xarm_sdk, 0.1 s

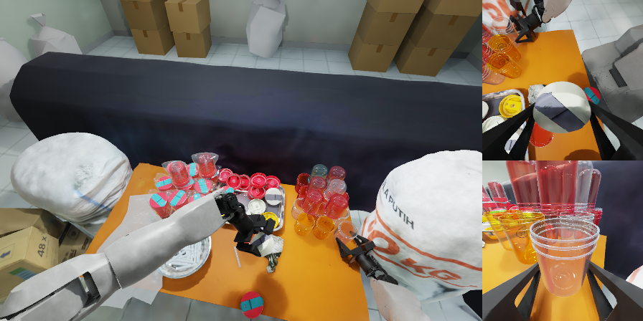R 527 -385 40, 92 38 -9, 39 -92 1, 71. L 434 -5 218, -30 -57 -77, -92 37 8, 81. Base. Camera 158 60 965, 66 1 -75, 0 -100 0
right.set_servo_cartesian([527.1, -384.6, 39.9, 174.6, -84.7, 28.1])
right.set_gripper_position(673)
left.set_servo_cartesian([433.9, -5.5, 218.1, 173.7, -39.6, -107.9])
left.set_gripper_position(761)
base.move(0.0, 0.0, 0.0)

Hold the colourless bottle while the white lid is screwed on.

right.set_servo_cartesian([527.3, -384.5, 39.9, 174.2, -84.7, 28.5])
right.set_gripper_position(287)
left.set_servo_cartesian([434.0, -5.4, 218.1, 173.7, -39.6, -107.9])
left.set_gripper_position(376)
base.move(0.0, 0.1, 0.0)
